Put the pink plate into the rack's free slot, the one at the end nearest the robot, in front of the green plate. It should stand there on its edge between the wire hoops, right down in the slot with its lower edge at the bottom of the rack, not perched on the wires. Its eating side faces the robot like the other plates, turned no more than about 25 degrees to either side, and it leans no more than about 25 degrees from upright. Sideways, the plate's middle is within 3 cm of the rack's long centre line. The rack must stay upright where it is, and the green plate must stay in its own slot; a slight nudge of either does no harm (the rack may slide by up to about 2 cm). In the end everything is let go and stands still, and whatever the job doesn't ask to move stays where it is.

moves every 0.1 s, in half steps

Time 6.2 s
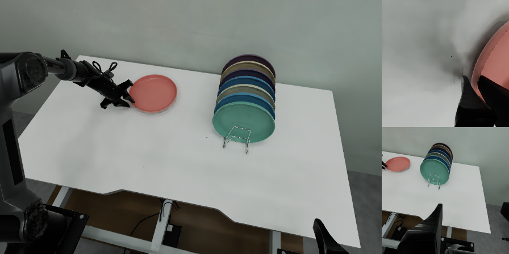C560 R562585256509558581599491496100 L440660373541590517579456543020

L510504508
L508502509
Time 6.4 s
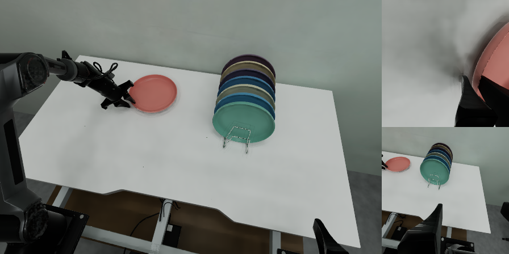C560 R562585256509558581599491496100 L441660373541590517579456543020

L508500509504500501480
L508500509504500501480
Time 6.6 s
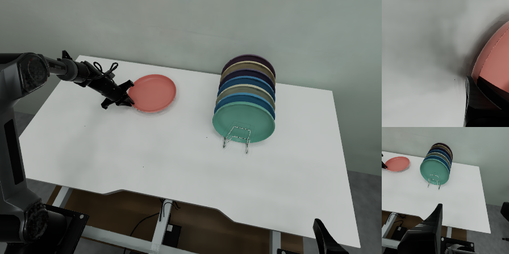C560 R562585256509558581599491496100 L441660373541590517579456543006

L507500507504500501494
L505500503
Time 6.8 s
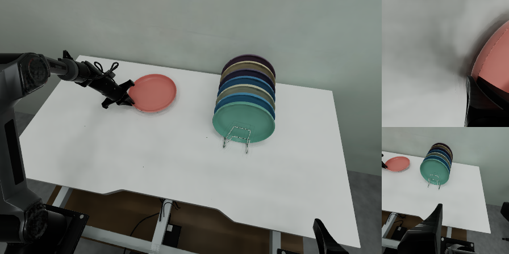C560 R562585256509558581599491496100 L441660374540590518579456542005

L502500502
L502502500
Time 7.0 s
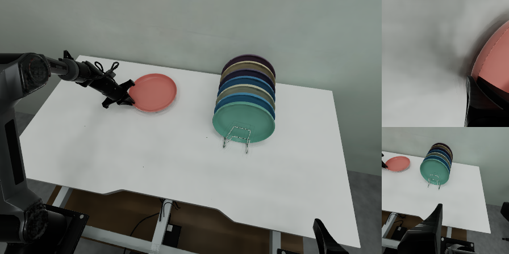C560 R562585256509558581599491496100 L441660374540590519579456542005

hold
hold
